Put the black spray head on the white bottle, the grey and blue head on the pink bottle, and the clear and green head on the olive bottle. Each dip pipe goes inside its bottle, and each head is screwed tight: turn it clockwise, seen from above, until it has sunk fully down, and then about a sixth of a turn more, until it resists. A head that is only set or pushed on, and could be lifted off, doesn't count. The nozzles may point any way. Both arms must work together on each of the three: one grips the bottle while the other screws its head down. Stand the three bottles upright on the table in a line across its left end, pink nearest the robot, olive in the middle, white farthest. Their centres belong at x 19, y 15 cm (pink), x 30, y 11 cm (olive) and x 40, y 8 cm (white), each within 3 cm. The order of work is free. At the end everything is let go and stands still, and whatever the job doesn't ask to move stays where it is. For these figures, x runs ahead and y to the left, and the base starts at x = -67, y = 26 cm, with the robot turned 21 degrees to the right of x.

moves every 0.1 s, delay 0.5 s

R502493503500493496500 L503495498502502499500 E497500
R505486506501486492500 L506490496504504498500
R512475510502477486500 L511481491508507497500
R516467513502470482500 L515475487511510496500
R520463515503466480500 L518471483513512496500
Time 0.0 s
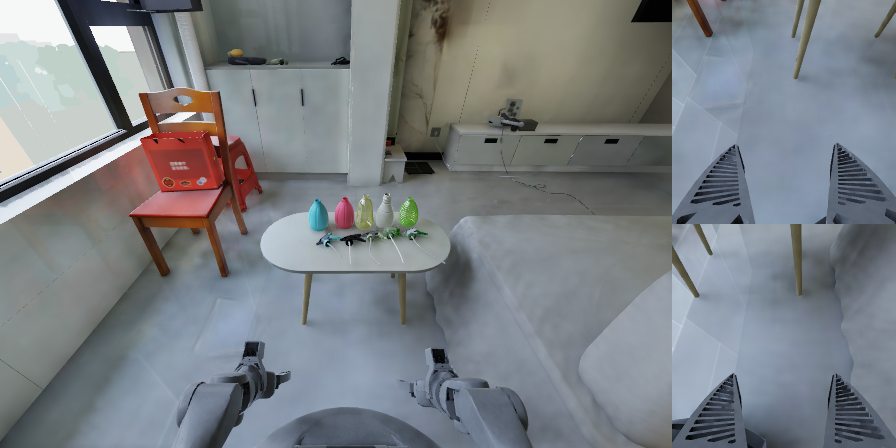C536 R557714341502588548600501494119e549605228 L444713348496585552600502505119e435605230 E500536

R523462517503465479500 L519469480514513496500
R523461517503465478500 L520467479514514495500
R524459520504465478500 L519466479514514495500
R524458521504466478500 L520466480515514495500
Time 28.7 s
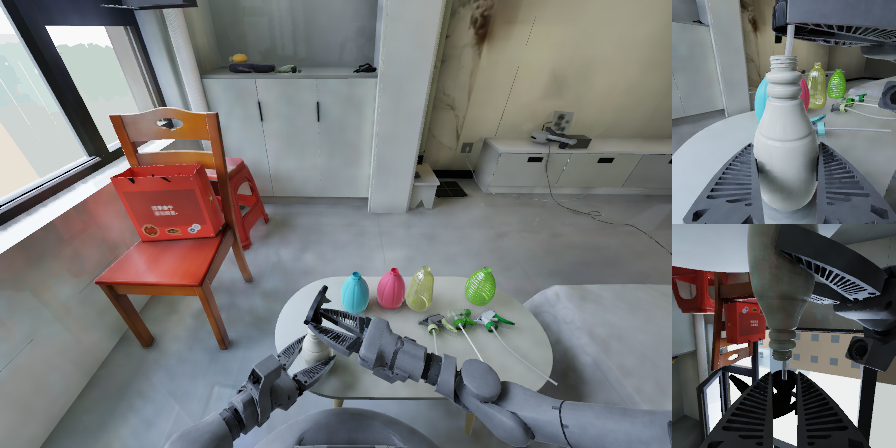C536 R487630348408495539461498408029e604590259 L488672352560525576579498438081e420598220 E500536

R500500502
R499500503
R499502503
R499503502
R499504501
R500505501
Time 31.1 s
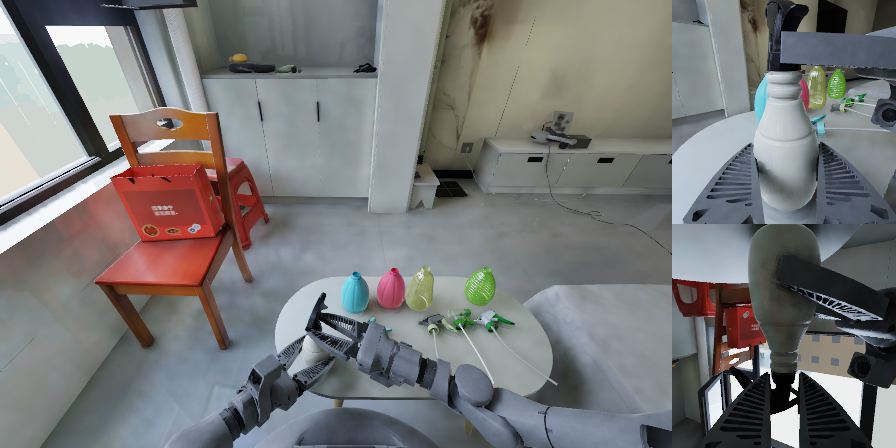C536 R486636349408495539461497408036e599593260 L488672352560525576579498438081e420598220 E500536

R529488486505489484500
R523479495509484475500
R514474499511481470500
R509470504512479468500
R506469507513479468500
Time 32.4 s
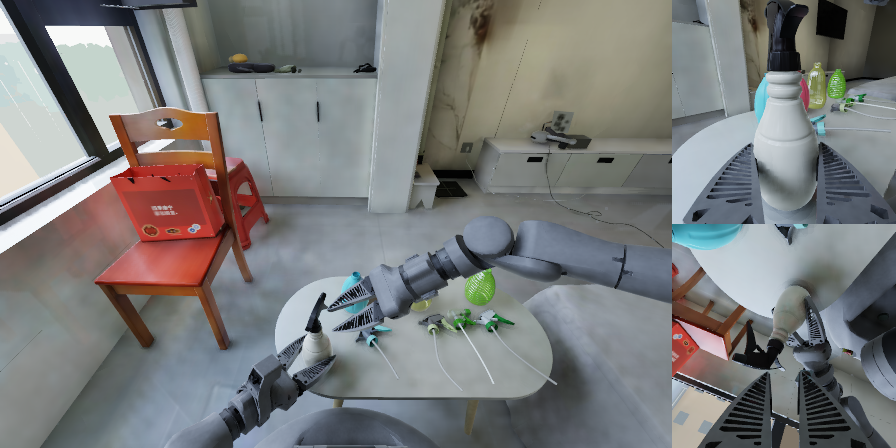C536 R495622341426568496531528409036e619557281 L488672352560525576579498438081e420598220 E500536

R479487522515478472500e400405534
R480495517513480476500e403431512
R485510507507489487500
R490522500503495496500
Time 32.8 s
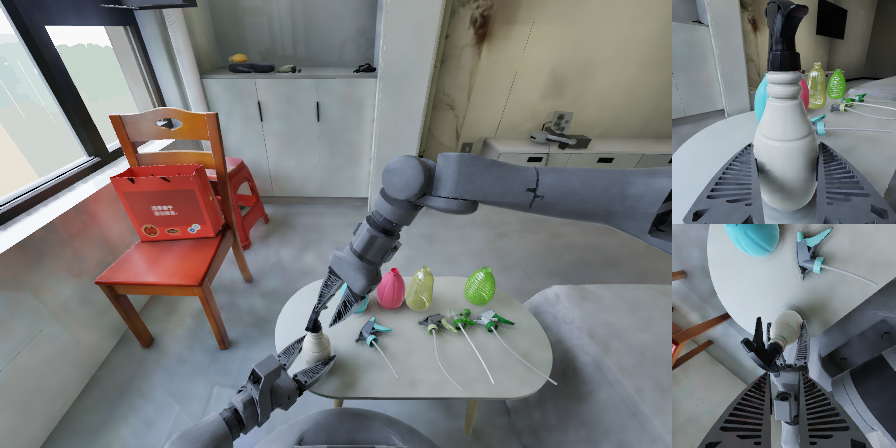C536 R490623340464593488566516427036e598544308 L488672352560525576579498438081e420598220 E500536

R498528497e486501500
R500526497e487497499
R497511497
R498503497
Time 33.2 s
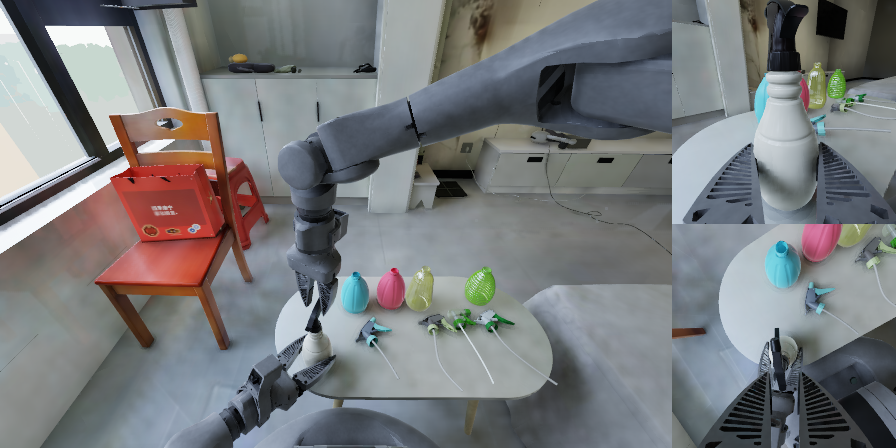C536 R485624346501600499585499447036e567514321 L488672352560525576579498438081e420598220 E500536

R499501498
R499501498
R500500498
R500500498
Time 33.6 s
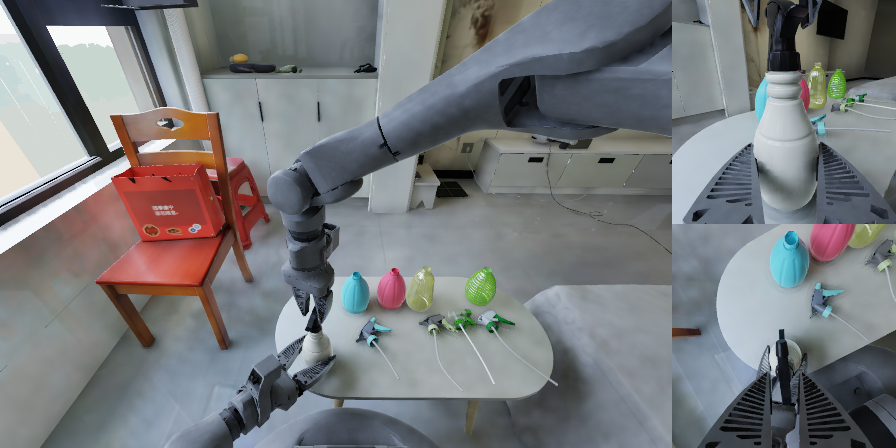C536 R484633346503600500586498450036e559513321 L488672352560525576579498438081e420598220 E500536

hold
hold
R501500500499500500463
R502502500500500500463
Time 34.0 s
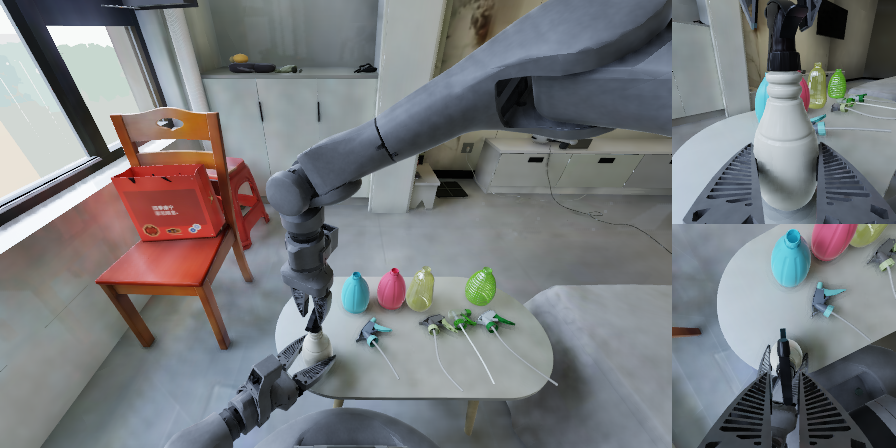C536 R483633346503600500586498450036e559513321 L488672352560525576579498438081e420598220 E500536

R503503501500501500483e495489498
R502502501500500500486e494489498
R502500502500499499486
R502501501500506499486
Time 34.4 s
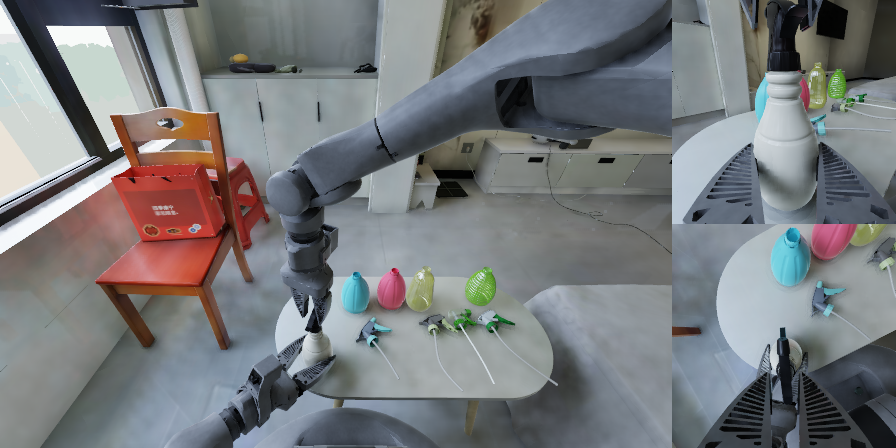C536 R483633346503600500586497450027e559512321 L488672352560525576579498438081e420598220 E500536

R502502501500512500490
R502502501501517500490
R502502501501519499490e490493498
R502502500500522499490e488493497
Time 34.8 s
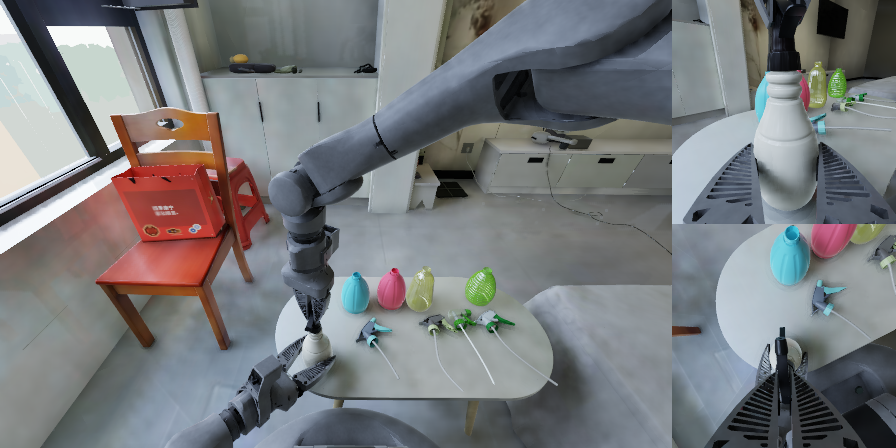C536 R483633346502600499586498450014e558510321 L488672352560526576579498438081e420598220 E500536

R502501501500523499490e490498498
R502502501501527499490
R502501501501526499490
R502502500500526499490
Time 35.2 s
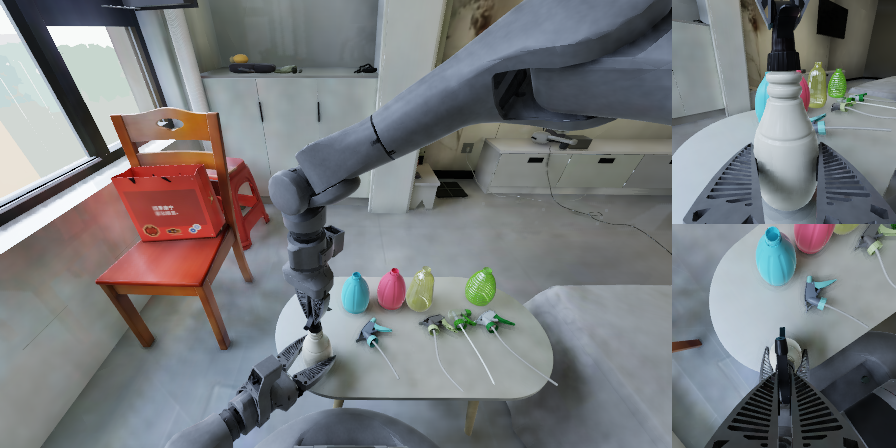C536 R483633346502600499576498435014e557510321 L488672352560526576579498438081e420598220 E500536

R502503500500526499490
R502503500500527499490
R502503500500527499490
R502503499499527500490
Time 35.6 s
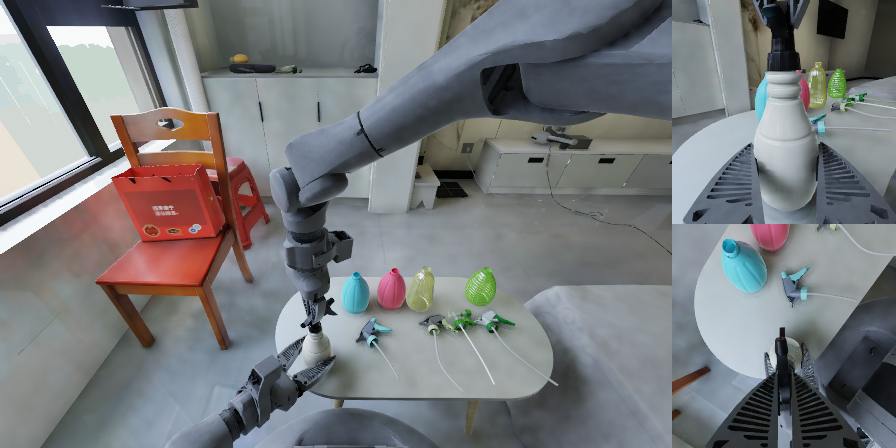C536 R483633347501600498549498413014e553509320 L488672352560526576579498438081e420598220 E500536

R502503499499527500490
R502504499499527500490
R502504499499526499490e493507499
R500500500500500500490
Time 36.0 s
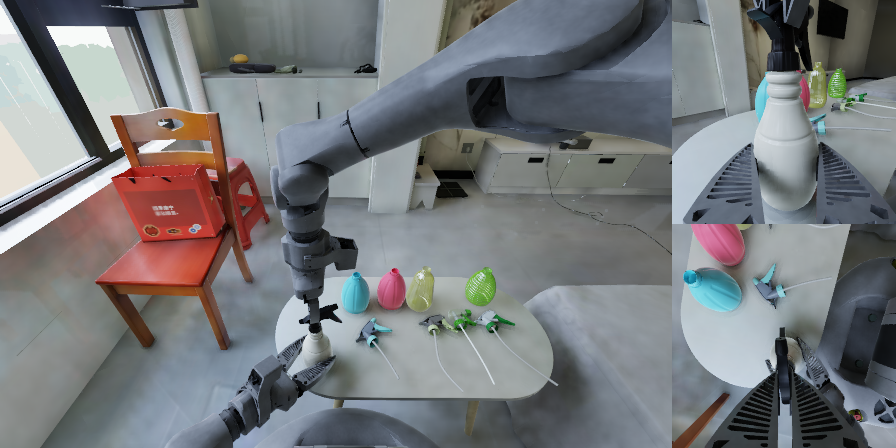C536 R483633349501600498513498401014e551514321 L488672352560526576579498438081e420598220 E500536

R500500500500500500485
R501501498499505500485
R502500499499504500486
R501499499
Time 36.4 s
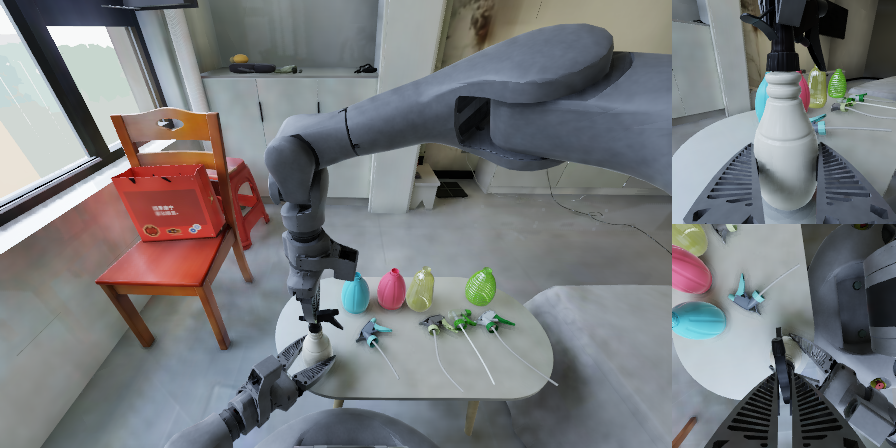C536 R484634350500600497475497403015e549521321 L488672352560526576579498438080e420598220 E500536

R500498499
hold
hold
R500499499500500500537
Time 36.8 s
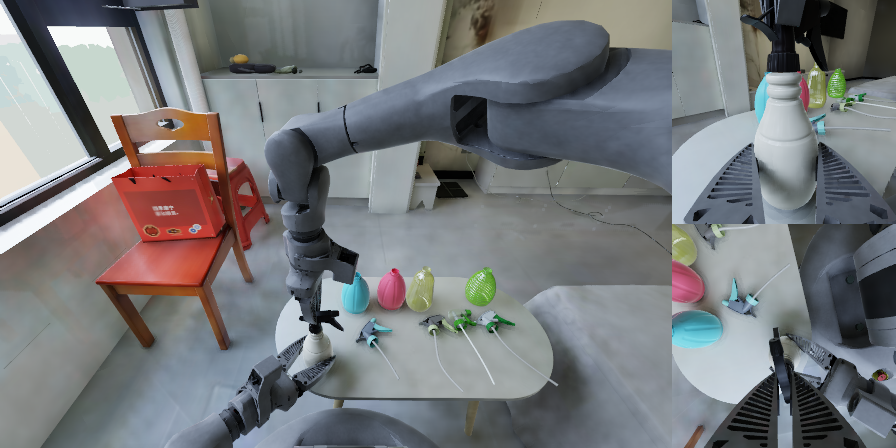C536 R484633350500600497471497404015e549521321 L488672352560525576579498438079e420598220 E500536

R500499499500500500537
R501499499500500500530
R500499500500500500506 L500502499
R499500500 L500502499
L500502499
L500501499
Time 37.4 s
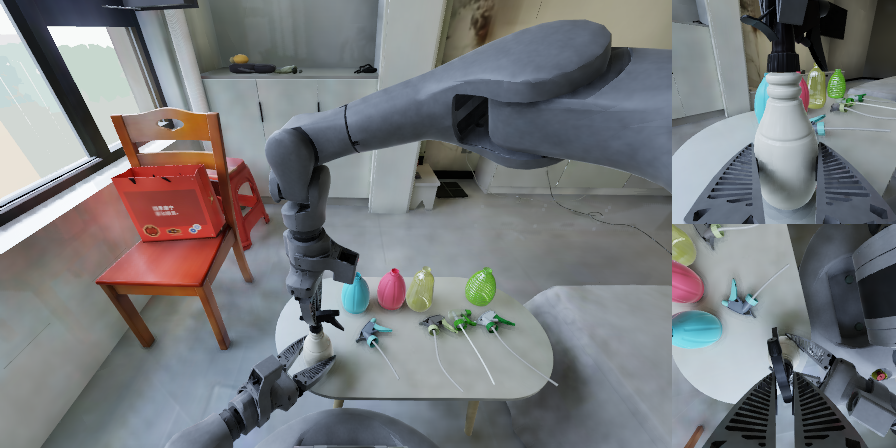C536 R484633349499600497471497404033e549521321 L488671352560525576579498438079e420598220 E500536

R500487501 L500501499
R500473501 L501501499
R506457504501502501500
R512448506502505502500e516449494
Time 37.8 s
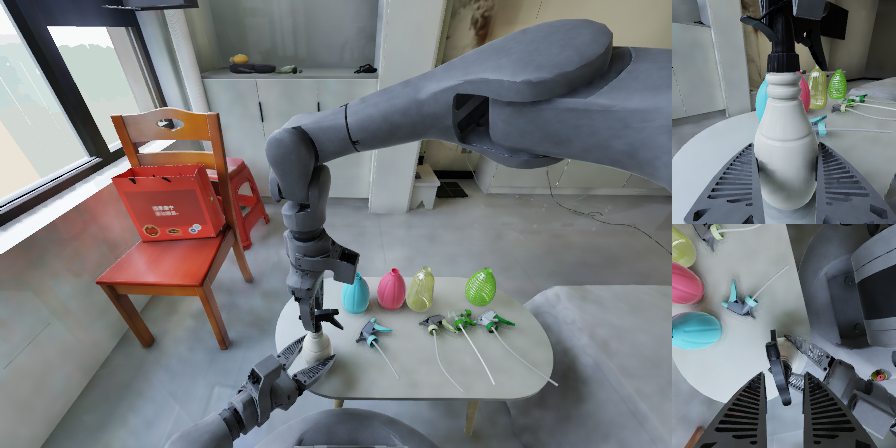C536 R484633349500600496471497404050e549520321 L488671352560525576579498439079e420598220 E500536

R536463519506513505500e549450494
R552479532511519508500
R565491534511522510500 L500493504500499500490
R564495531510523511500 L500485508
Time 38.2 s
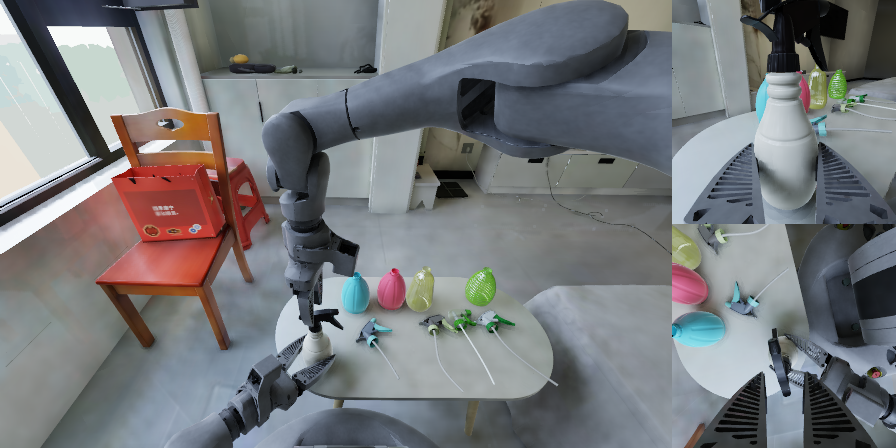C536 R484626349499600496471496405050e551516321 L488671352560525576579498439079e420598220 E500536

R563499530510523512500 L498489526500495500490
R563502530510523512500 L497497542500491500490
R564506530510523511500 L499498554500490499490
R563508530510523511500 L498499556500490499490
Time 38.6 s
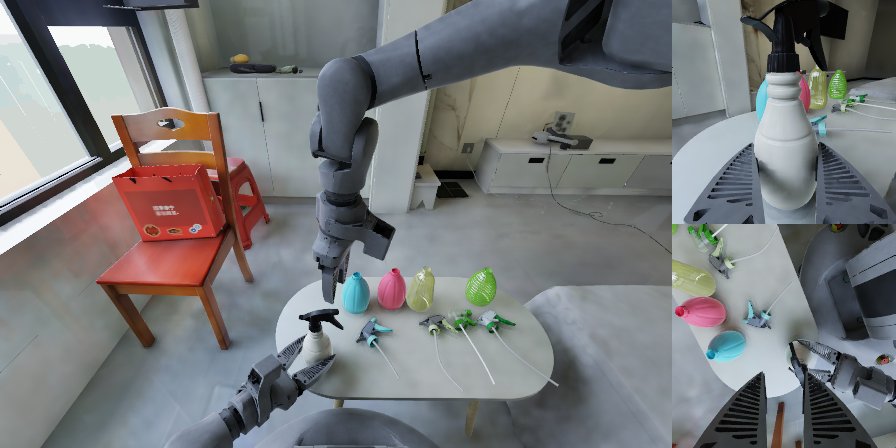C536 R500614356492600506453502412050e571502317 L488671352560525576579498439079e421598220 E500536

R562512529510523511500e556542450 L498498558500490500490
R562515529510523511500e547547447 L499498557500490500490
R560520524509522511500 L499498557501490499490
R558521521508521510500 L499498557501490499490
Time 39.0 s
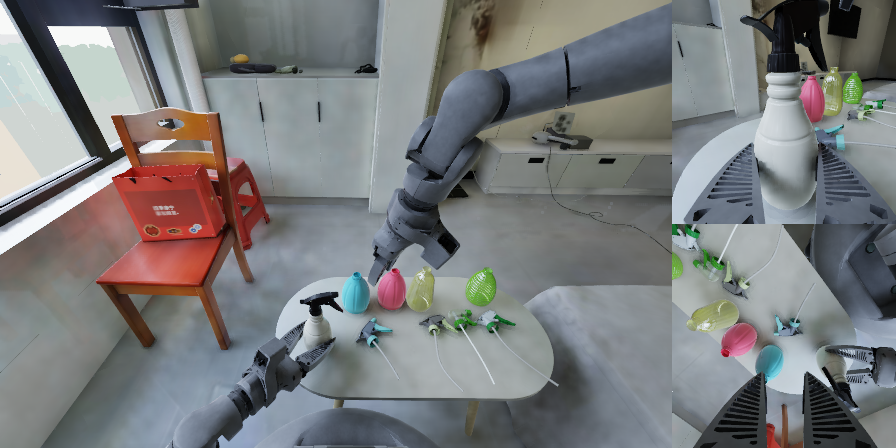C536 R527614368483596524428504431050e603504305 L487668363554525580583498445079e423600224 E500536

R543516515505515507500 L499497553500491500490
R530512510504511505500 L500496548500492500490
R515507506502506503500 L500501532500495500490
R506505501 L501505519
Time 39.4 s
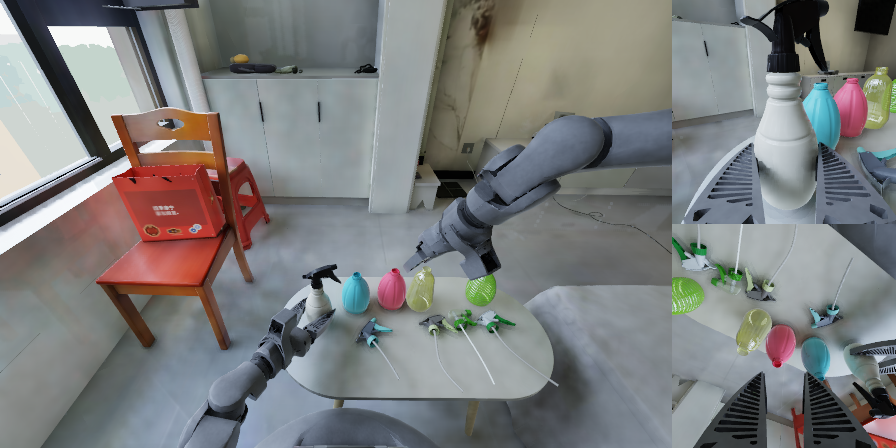C536 R552618380480588543410501456050e623518287 L486668385542526587590498457079e430604237 E500536

R502502500 L500508509
R501502500 L500509504
R501502500e500493501 L501505501
Re500493501 L501501501
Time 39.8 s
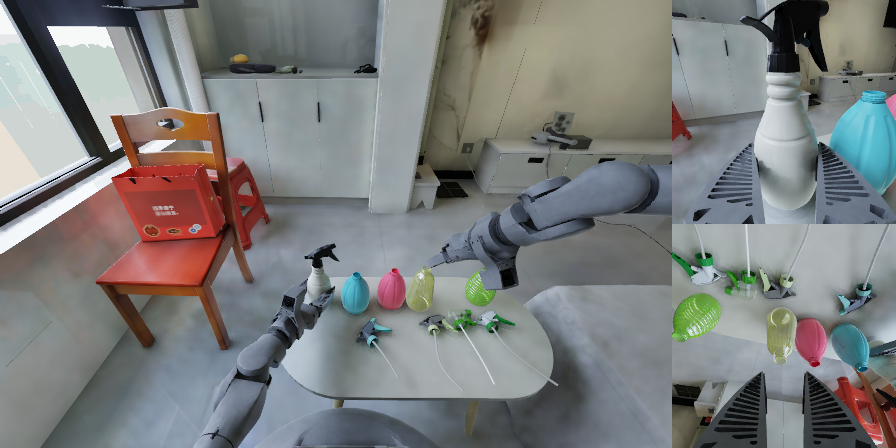C536 R568623385482582554404496474050e629527275 L486668403532526591595498468079e436605251 E500536

R499494504
hold
R500503497
R500503497
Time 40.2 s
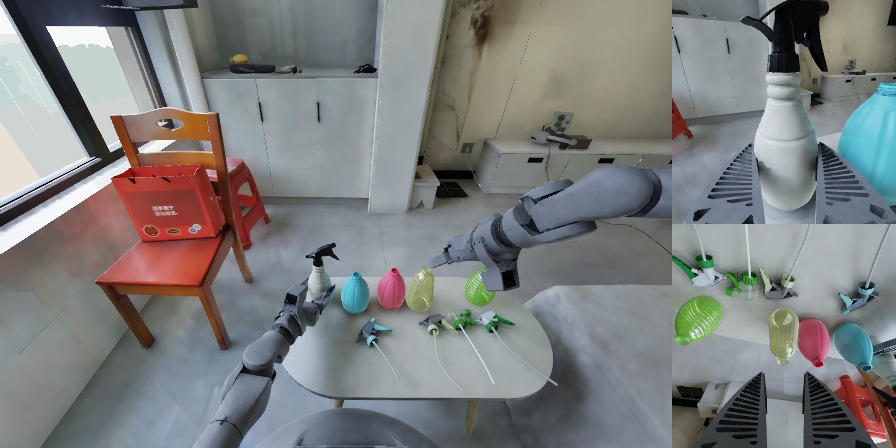C536 R569623386482582554403495475050e629528274 L486671406531526592595498468079e438604256 E500536

R500502499
hold
hold
hold
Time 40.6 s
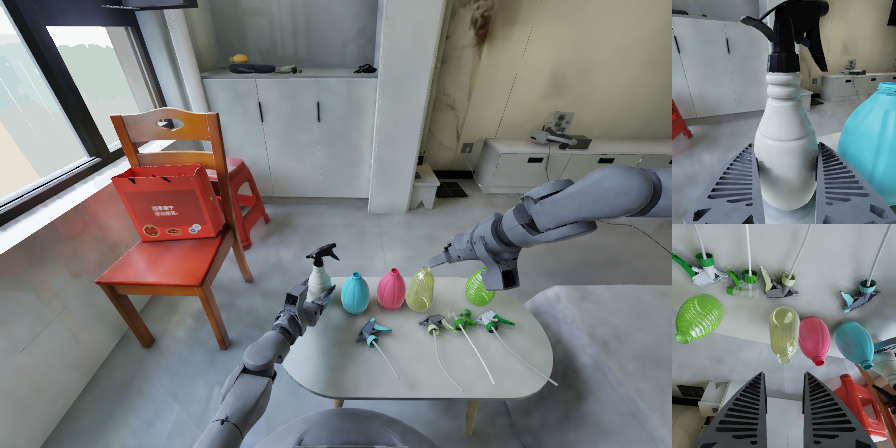C536 R569623386482582554403495475050e629526274 L486672406531526592595498469079e438604256 E500536

hold
R498512508 L500501500500499500529
R495524516501499499500 L500501500500499500529
R493533520 L500500500500500499527
